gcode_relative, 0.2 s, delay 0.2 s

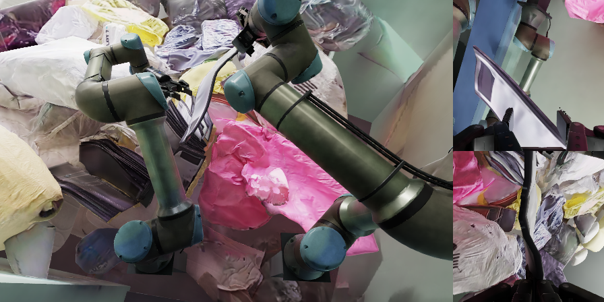R 570 -49 651, 70 15 -70, 40 73 55, 3. L 522 182 421, -61 -77 18, 68 -62 -38, 55. Camera -113 -13 1144, 48 3 -88, 4 -100 -1

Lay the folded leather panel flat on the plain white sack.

T1 G91 G1 X3.9 Y7.1 Z4.0 A0.3 B-1.2 C2.4 S0.2
T2 G91 G1 X3.1 Y-2.9 Z-3.1 A-1.6 B-0.3 C-1.9 S54.6
